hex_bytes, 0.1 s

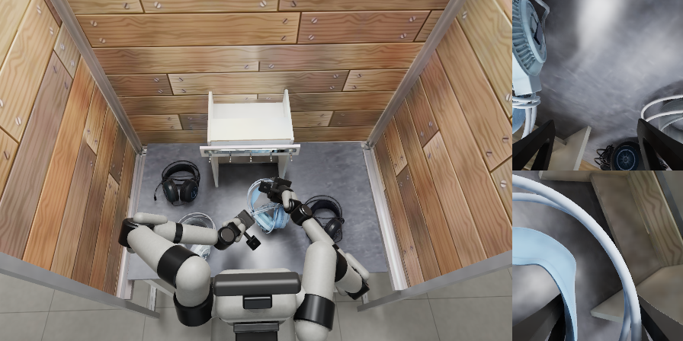R 81 1212 601, -47 60 64, 34 -55 76, 47. L -47 1239 429, 1 93 36, -75 25 -62, 69. Camera 1394, 1 88 48, 100 -2 0

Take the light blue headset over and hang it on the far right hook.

8048047E47DA810802FCC7D983E7FF7F5839812387
